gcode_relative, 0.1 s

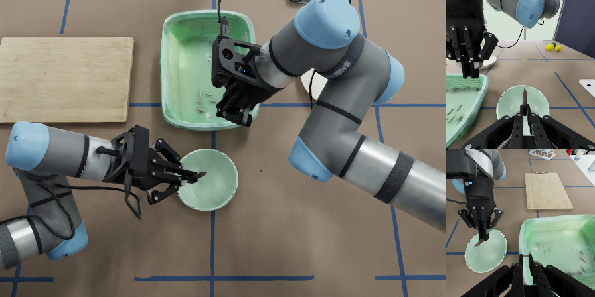R 521 -28 131, 0 46 -89, 100 -1 0, 16. L 393 39 78, -2 -82 -58, -100 2 0, 11. Camera 189 -18 796, 35 -1 -94, -1 -100 1

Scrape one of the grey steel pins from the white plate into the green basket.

T1 G91 G1 X20.6 Y-0.8 Z-10.3 A-2.2 B0.1 C0.0 S0.3
T2 G91 G1 X0.0 Y0.0 Z0.0 A0.0 B0.0 C0.0 S0.2
